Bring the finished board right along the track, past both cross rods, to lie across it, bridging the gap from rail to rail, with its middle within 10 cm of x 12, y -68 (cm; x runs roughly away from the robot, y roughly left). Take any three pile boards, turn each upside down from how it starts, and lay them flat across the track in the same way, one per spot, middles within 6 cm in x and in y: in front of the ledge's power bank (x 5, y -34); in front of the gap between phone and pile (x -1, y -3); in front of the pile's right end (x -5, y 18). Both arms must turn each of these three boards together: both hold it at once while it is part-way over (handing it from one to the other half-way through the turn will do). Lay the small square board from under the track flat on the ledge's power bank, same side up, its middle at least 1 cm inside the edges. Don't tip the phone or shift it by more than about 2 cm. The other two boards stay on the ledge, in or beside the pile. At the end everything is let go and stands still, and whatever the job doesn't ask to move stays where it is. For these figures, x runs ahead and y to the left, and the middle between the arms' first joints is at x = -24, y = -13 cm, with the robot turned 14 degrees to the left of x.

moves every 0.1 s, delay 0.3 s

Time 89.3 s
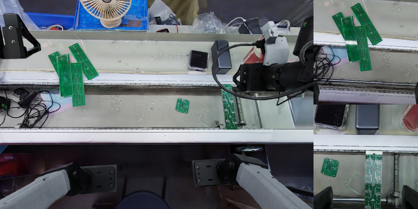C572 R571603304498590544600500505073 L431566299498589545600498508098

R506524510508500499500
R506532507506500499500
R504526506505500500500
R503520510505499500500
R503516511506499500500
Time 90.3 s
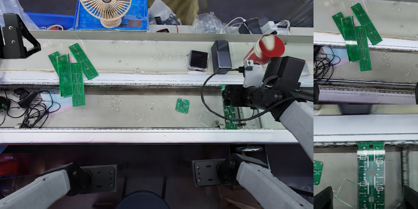C572 R573629303500589545600500502073 L431566299498589545600498508098

R500507504503499500500
R500508503
R500508502
R500506503
R500503503
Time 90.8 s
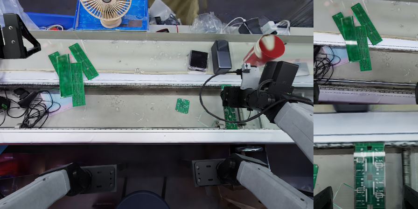C572 R574633304500588547600499501073 L431566299498589545600498508098

R500500503
R499500502
hold
hold
hold
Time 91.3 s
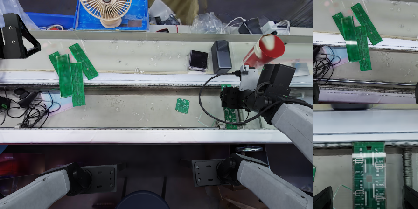C572 R574634304501588548600499501073 L431566299498589545600498508098

hold
hold
hold
R501503501
R502506501
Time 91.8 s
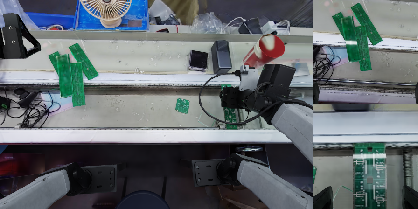C572 R574634304500587549600499502073 L431566299498589545600498508098

R503512502500501500500
R502515503
R502512505
R503509506
R503505507
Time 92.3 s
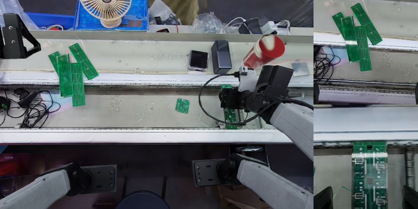C572 R574637304499588547600500502073 L431566299498589545600498508098

R503506506
R502507504501501500500
R502505504
R501505503
R501505503
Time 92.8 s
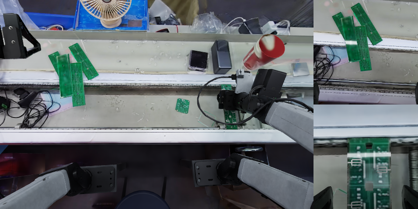C572 R575642305499588547600500501073 L431566299498589545600498508098

R501504502
R500502502
R501499502
hold
hold
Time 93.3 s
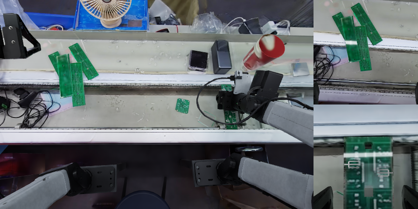C572 R575645305499588547600500501073 L431566299498589545600498508098

hold
R500500500501501500464
R500500500501501500464
R500500500500501500480
R500499500500501500493
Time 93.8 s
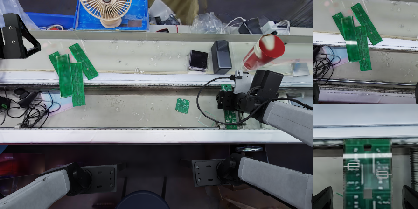C572 R575645305500588548600500501065 L431566299498589545600498508098

R500499500500501500493
R500499500500501500493
hold
hold
hold
hold
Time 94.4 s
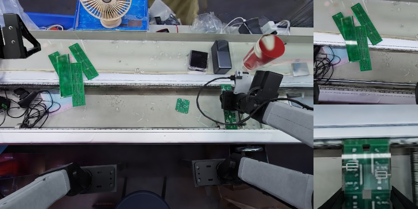C572 R575645305500588548600500501044 L431566299498589545600498508098

R501496500
R501492500
R505484500
R509478500
R522477500
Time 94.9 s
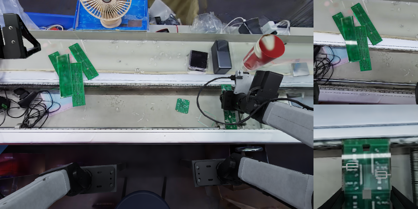C572 R575644305500587549600500500044 L431566299498589545600498508098

R533478501
R525486500499496500490
R525493500499493500490
R526498500499492501490
R536499501499493501490
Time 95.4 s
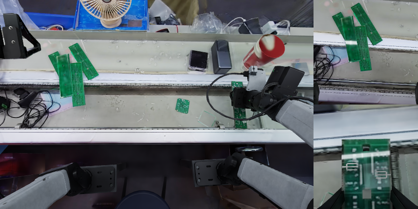C572 R584637305504587549600499494044 L431566299498589545600498508098

R540497504500493501490
R539496506501491500490
R538497505501491501490
R523498504501492501490
R523499504501492501490
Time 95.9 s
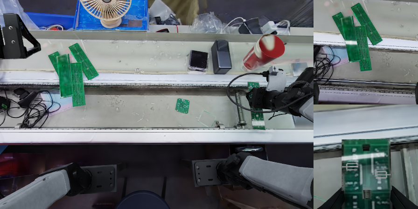C572 R599636305504588548600499494044 L431566299498589545600498508098

R526499503501492502490
R536499504501493502490
R527499502501495501490
R524499503501494501490
R526500502501494502490
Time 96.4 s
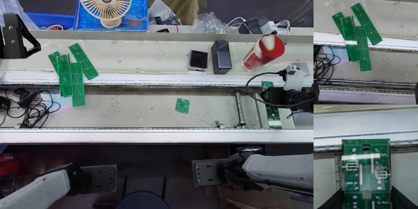C572 R613636305502588548600499496044 L431566299498589545600498508098

R536500503501494503490
R527501501501495502490
R523502502501494502490
R519503502501494503490
R523504503501494504490
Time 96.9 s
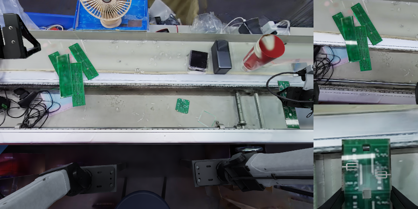C572 R629635306503588548600498496044 L431566299498589545600498508098

R523503501501496503490
R511503501501496503490
R506505502501495503490
R505506502501495504490
R508507503502496504490
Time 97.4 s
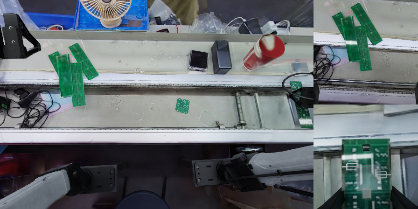C572 R640635306503588548600498498044 L431566299498589545600498508098

R508507502502497503490
R506506502502497503490
R505505503501496503490
R504506503502496503490
R503509503502496503490
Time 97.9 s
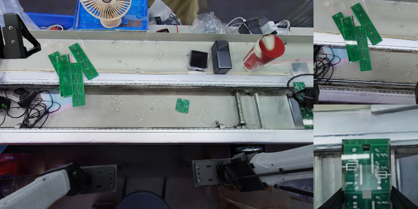C572 R643637306502588548600499498044 L431566299498589545600498508098

R499509502501497503490
R499507503501497503490
R499503503502497502490
R500502503502497502490
R499503503502497502490
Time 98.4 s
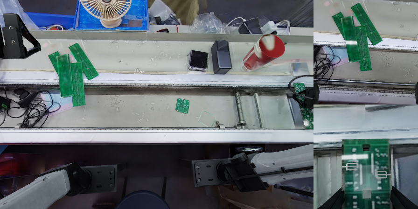C572 R645639306501588548600500499044 L431566299498589545600498508098

R499503503502497502490
R499503503502498502490
R499502502
R499500501
hold
hold
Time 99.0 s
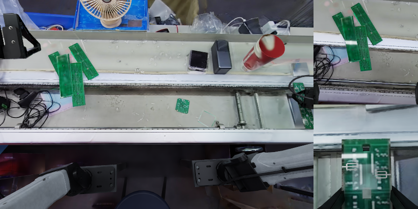C572 R645639306499587549600501501044 L431566299498589545600498508098

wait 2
R500503499
R500506499499499499490
R500507500
R500510500
R501511500
R501510500
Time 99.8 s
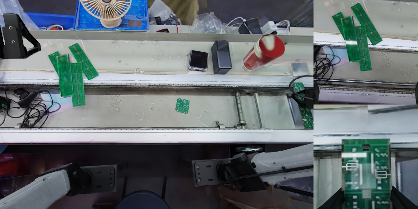C572 R645639306498587549600502502044 L431566299498589545600498508098

R500508499
R499506499
R499505499
R498505498
R498505498
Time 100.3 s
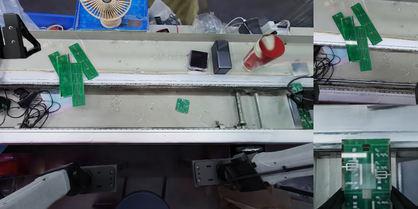C572 R645641307498587549600501503044 L431566299498589545600498508098

R498505498
R498505498
R498504498
R499503499
hold
hold
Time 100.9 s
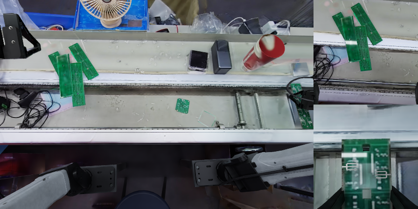C572 R645642307498587550600501503044 L431566299498589545600498508098

hold
hold
hold
hold
hold
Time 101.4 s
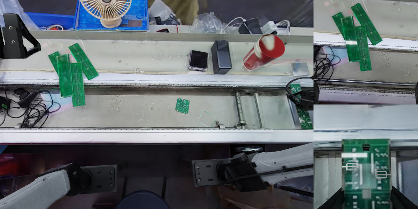C572 R645643306498587549600501503044 L431566299498589545600498508098

hold
R499500500501500501532
R499500500501500501532
R499500500501500501522
hold
hold
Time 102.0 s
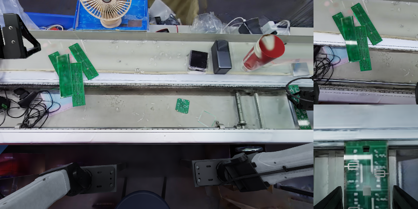C572 R645643306498587549600501502064 L431566299498589545600498508098

hold
hold
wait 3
R500496500
R500492500
R496484500
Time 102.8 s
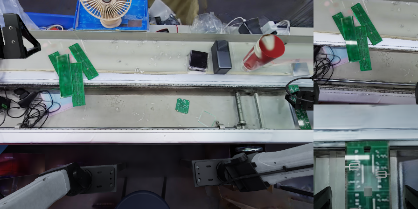C572 R645643306498587550600501503075 L431566299498589545600498508098

R492476500
R479472500500501499500
R468468500500502497500
R472471501501502497500
R472479504501502496500 L500503500499500500473
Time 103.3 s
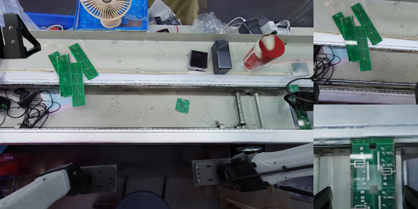C572 R643642305496587549600504502075 L431566299498589545600498508098

R472487503500504496500 L500505500499500500473
R463491501499505497500 L500507500499500500485
R477488503500504495500 L500507500
R481486505501505494500 L500508500499499500500
R480488504501505493500 L500509500499499500500
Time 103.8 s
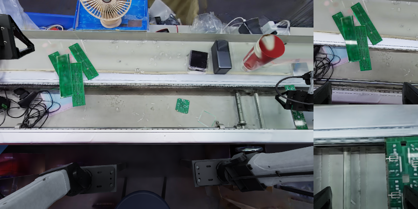C572 R628638304494587548600506502075 L431567299498590544600498508072

R468490502500505494500 L499512500498499500500
R478489504501504494500 L500508500
R481489504502506494500 L500510500499499500500
R480490504502506494500 L500513500498498500500
R469492502501506495500 L500518499497498500500
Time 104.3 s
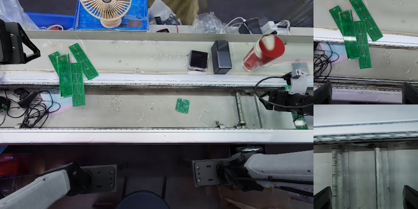C572 R612638303494588547600506501075 L431572299499591541600498508072

R479490504501505495500 L500512500
R481490504502507494500 L500515500499498500500
R479491504502507494500 L500518500498497500500
R468492503501507495500 L500525499496497500500
R480491504502506495500 L500517500498497500500
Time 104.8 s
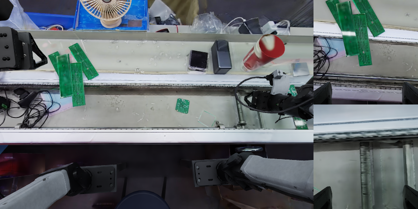C572 R599638302495588547600506499075 L431578299499593537600498509072

R482491504502508495500 L500517501498497500500
R479493504502509495500 L499519501498497500500
R469493503502508495500 L500525500496497500500
R481492504503508495500 L500519500497498500500
R483492504504509495500 L500519501497498500500
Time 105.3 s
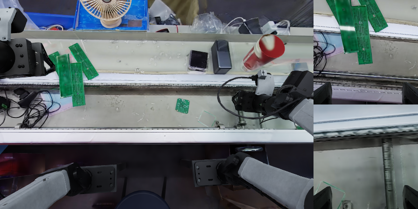C572 R586638301497589545600505497075 L431586298499595532599497511072

R479492505504510495500 L499522502496498500500
R468493505504509496500 L499529501494497500500
R481491506504509496500 L499523501495497500500
R483492506504511496500 L499523501495497500500
R480492505504512496500 L499524501495497500500
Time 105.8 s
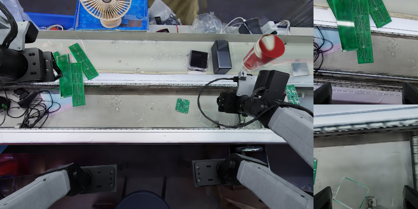C572 R571639300498590544600503497075 L431594298499596527599498512072

R468493504505510496500 L500529499494497499500
R480493504505510497500 L500524499494498499500
R483493504505512497500 L500524499494498500500
R479494505504512497500 L500524500495497500500
R467494504504510497500 L500530499493497500500
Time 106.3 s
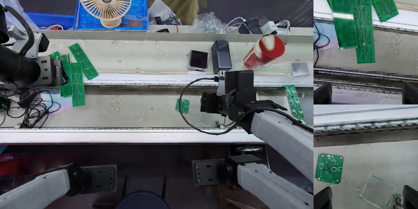C572 R556639299499590543600503497075 L431603297499598521599498514072

R478491508505510497500 L500524498494497500500
R480492513508512498500 L499527499494497500500
R477497514508512498500 L500530498494497500500
R476499513508510498500 L500530498493497499500
R479507516509510499500 L500531497492497499500
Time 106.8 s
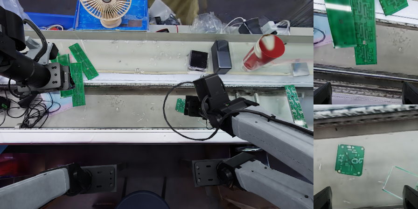C572 R544641296502591540600501493075 L431612298499599515599498516072

R486511520511510500500 L500527498494497500500
R489514519511509501500 L500524497495497500500
R492512519511507501500 L500520497495498500500
R495509518511506501500 L500516497495498500500
R497507517511505500500 L500514497495498500500
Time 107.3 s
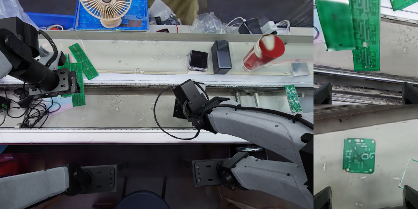C572 R537650294508593537599497487075 L431622297500600509598498518072

R498505516510504500500 L501513495495498500500
R498502515510503500500 L501512494495498500500
R498500515510503500500 L501511493495498500500
R499497513509503499500 L501509493496499500500
R500497513508503499500 L501510493495499500500
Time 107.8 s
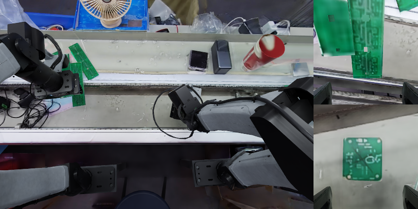C572 R535657296508592539599499484075 L431627298500600507598499519072

R500498512508503498500 L501511493495499500500
R501500511507503498500 L501512493495499500500
R502499510507502498500 L501511493495499500500
R501496510507502498500 L501509493495499500500
R501493511507502498500 L501507493496499500500
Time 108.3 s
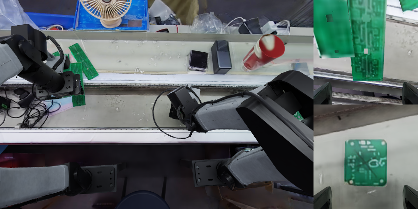C572 R535660296507591540599500483075 L431628298500600506598499520072

R501493511507502498500 L502506493496499500500
R501493510507502498500 L502506493496499500500
R501493510507502498500 L502505492496499500500
R502494508506502498500 L501505493496499500500
R502495506504502498500 L500503494497499500500
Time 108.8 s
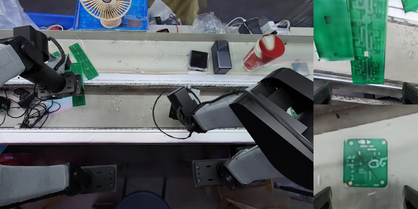C572 R535661297506591541599501483075 L431630299500600506598499520072

R501497504502502499500 L500502496
R500498502 L501500497
R499498501 L501500497
R499499501
R499499501
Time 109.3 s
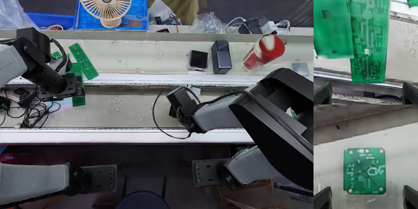C572 R535660299509589545598499481075 L431631298500600503598500521072

R498499501
R498499501
R499499501
hold
hold
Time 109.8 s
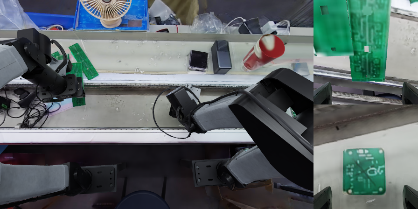C572 R535660299510589545598499480075 L431631297500600502598500521072

hold
R499501501502499500500 L500502500
R499504503503499500500 L500504500
R499510506506499499500 L501509500500499500500
R500517507509500498500 L500513503
R502516503507500497500 L500511504
R503513504506500498500 L500513505
R501508507507500499500 L500513505
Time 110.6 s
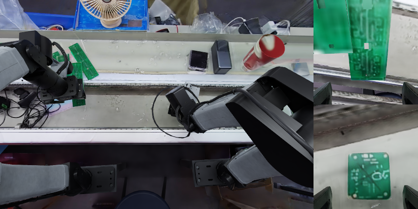C572 R534661301509587548598501481075 L432632296500600501598500521072

R502509505506500499500 L499513505502499500500
R503509502504500499500 L499512505
R503507500 L499511506
R503507499 L499510506
R504507498 L499509505
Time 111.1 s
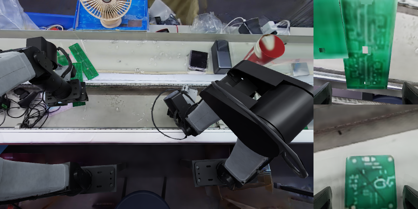C572 R534666302510584553598500481075 L432637295500600500598500521072

R505507497 L499508505
R505506496 L499508505
R505506496 L499507505
R506505495499500497500 L499505505
R506505495499500497500 L499503504
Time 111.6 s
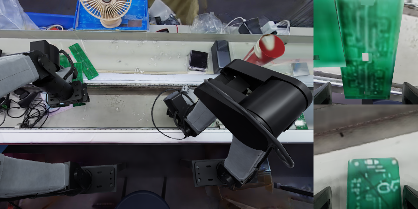C572 R534667303509583555598502481075 L432640295500600501598500522072

R506505495499500497500 L499502504
R505505495499500497500 L499502504
R505505495 L499502503
R503503497 L500501503
R502501499 L500501502
